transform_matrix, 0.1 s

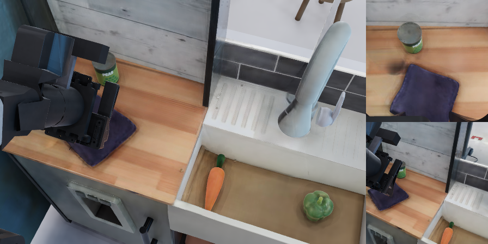R 251 2 182, 57 -1 -82, -1 -100 0, 69. Camera -10 -259 766, 49 17 -86, 32 -95 0
matrix: 0.821 -0.011 0.572 0.251 -0.006 -1.000 -0.010 0.002 0.572 0.005 -0.821 0.182; gripper: 0.069

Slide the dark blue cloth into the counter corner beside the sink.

matrix: 0.820 -0.010 0.572 0.271 -0.005 -1.000 -0.010 0.004 0.572 0.005 -0.820 0.162; gripper: 0.070
